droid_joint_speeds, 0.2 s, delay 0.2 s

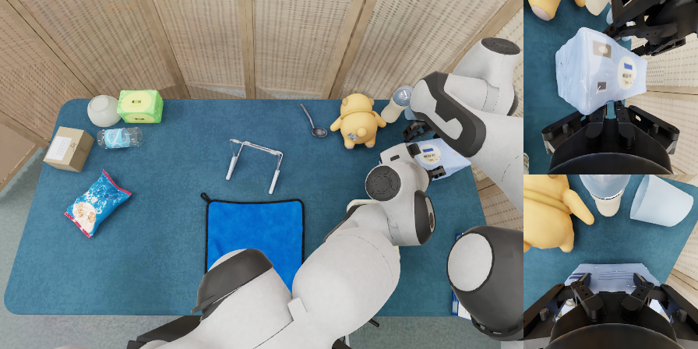R joints -16 45 5 -79 -9 117 -70, 688 -418 99, -12 -5 -99, 29 -96 1, 85. L joints -54 59 2 -71 -67 173 -55, 570 -418 99, 36 -64 -68, 20 -65 73, 13. Camera 246 8 849, 35 4 -94, 12 -99 0

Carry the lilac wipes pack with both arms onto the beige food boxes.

[-0.01, -0.22, 0.03, 0.05, 0.02, -0.26, -0.03, 0.00, -0.15, -0.36, 0.25, -0.25, 0.19, -0.16, -0.33, 0.85]
